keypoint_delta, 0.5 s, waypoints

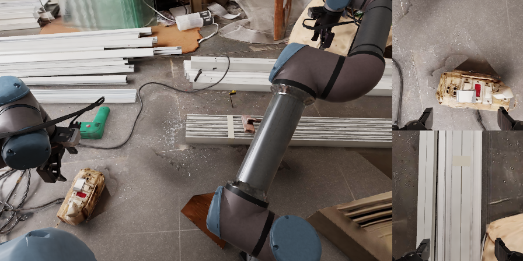R 525 647 952, 0 100 0, 3 0 100, 88. L -378 657 366, 1 100 0, -6 0 -100, 87. Camera 819, 0 79 61, 100 0 0

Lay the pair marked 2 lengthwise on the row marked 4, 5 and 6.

R500502500500501500500501500 L500500500500500505500500496
